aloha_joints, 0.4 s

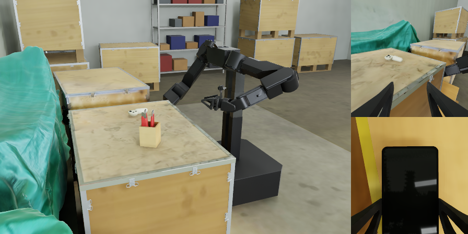R joints -32 14 49 -36 -53 -20 30, 625 -242 -331, 41 -7 -91, -13 -99 1, 78. L joints -64 -71 27 119 50 -20 35, 375 305 110, 71 -70 8, -70 -71 0, 49. Torso joints 160. Base. Camera 1117 1852 628, -32 -88 -34, -94 34 0
[-1.126, -1.241, 0.472, 2.071, 0.875, -0.348, 0.614, 0.49, -0.567, 0.240, 0.863, -0.620, -0.933, -0.353, 0.520, 0.78, 0.160, 0.000, 0.000, 0.000]

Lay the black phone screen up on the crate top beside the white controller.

[-1.126, -1.241, 0.472, 2.071, 0.875, -0.348, 0.614, 0.50, -0.563, 0.247, 0.863, -0.643, -0.933, -0.355, 0.520, 0.64, 0.160, 0.000, 0.000, 0.000]
